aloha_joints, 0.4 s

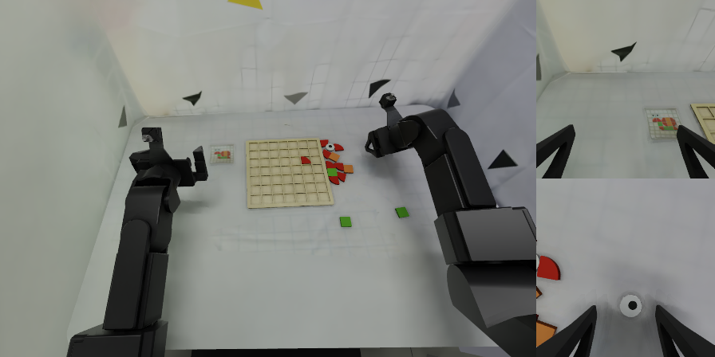R joints -22 18 5 -74 -20 18 70, 625 -273 35, 42 13 -90, 31 -95 1, 57. L joints -5 -4 2 105 4 1 -32, 549 233 109, 93 3 -38, 3 -100 1, 99. Torso joints 60. Base. Camera 220 24 555, 50 0 -87, 0 -100 0
[-0.090, -0.066, 0.034, 1.837, 0.074, 0.015, -0.562, 0.99, -0.382, 0.313, 0.087, -1.296, -0.344, 0.321, 1.215, 0.57, 0.060, 0.000, 0.000, 0.000]

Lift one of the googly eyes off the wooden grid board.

[-0.090, -0.066, 0.034, 1.837, 0.074, 0.015, -0.562, 0.99, -0.432, 0.316, 0.118, -1.195, -0.359, 0.359, 1.259, 0.57, 0.060, 0.000, 0.000, 0.000]
